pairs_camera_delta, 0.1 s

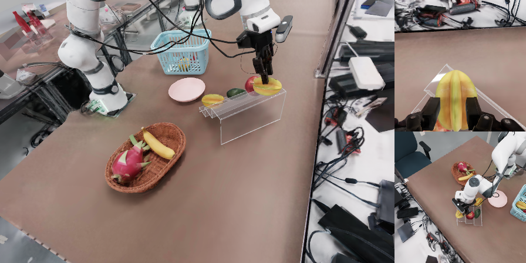R 260 -204 791, 36 71 60, -47 70 -55, 36. Camera 706, -15 -67 -73

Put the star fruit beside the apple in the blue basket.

position x=+4 y=+6 z=+4 rotation rx=-0.1 ry=+0.2 rz=+0.0
